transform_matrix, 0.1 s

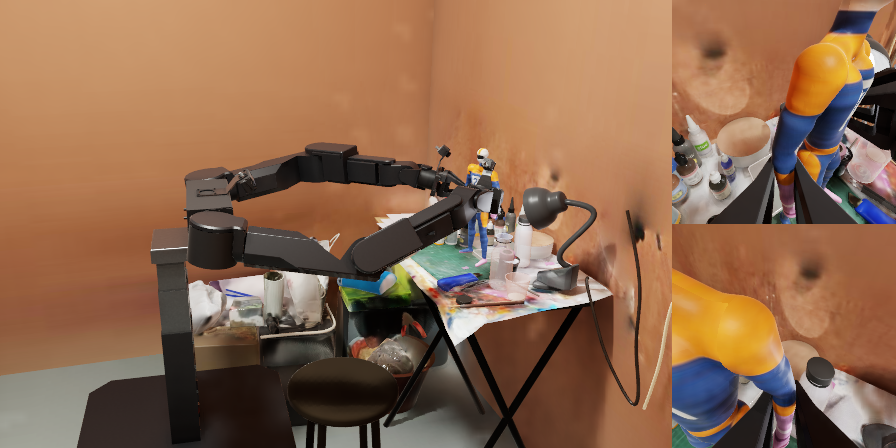R 878 -95 204, 78 58 -24, 60 -80 1, 14. L 823 -2 206, 86 -46 -21, -46 -89 2, 14. Base. Camera 88 -1721 771, 19 92 -34, 98 -21 0
right matrix: 0.184 0.604 0.775 0.878 0.154 -0.797 0.585 -0.095 0.971 0.012 -0.239 0.204; gripper: 0.014
left matrix: 0.200 -0.462 0.864 0.823 -0.080 -0.887 -0.455 -0.002 0.977 0.022 -0.214 0.206; gripper: 0.014
base: 0.000 0.000 0.000

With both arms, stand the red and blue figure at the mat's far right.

right matrix: 0.182 0.604 0.776 0.877 0.150 -0.797 0.585 -0.096 0.972 0.010 -0.235 0.202; gripper: 0.000
left matrix: 0.200 -0.461 0.865 0.823 -0.080 -0.887 -0.455 -0.002 0.977 0.022 -0.214 0.202; gripper: 0.000
